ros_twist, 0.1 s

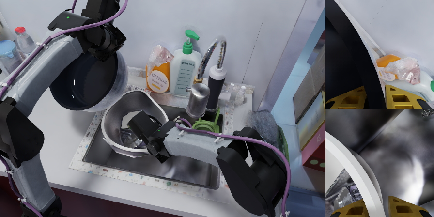R 318 60 241, 57 6 -82, -52 -75 -42, 12. L 463 241 508, 72 12 -68, 57 -66 49, 11. Camera -141 -40 981, 63 13 -76, 20 -98 0

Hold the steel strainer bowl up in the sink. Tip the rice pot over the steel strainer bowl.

right_twist: {linear: {x: 0.047, y: -0.062, z: -0.110}, angular: {x: -0.22, y: 0.18, z: 0.34}}
right_gripper: {position: 0.000}
left_twist: {linear: {x: -0.103, y: 0.230, z: -0.204}, angular: {x: 0.34, y: 0.78, z: -0.11}}
left_gripper: {position: 0.000}
